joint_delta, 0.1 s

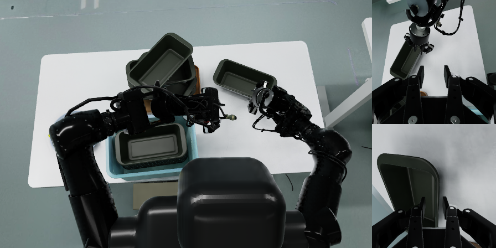R joints 58 -24 16 56 24 -36 -26, 516 -245 64, 46 7 -88, -82 42 -39, 34. L joints -111 18 14 -88 92 -25 -17, 367 -81 294, 21 -61 -76, -96 1 -28, 38. Camera 6 41 1227, 33 -1 -94, -5 -100 -1

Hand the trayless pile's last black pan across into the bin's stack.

R489526497461496521509466 L500500500500500500500499
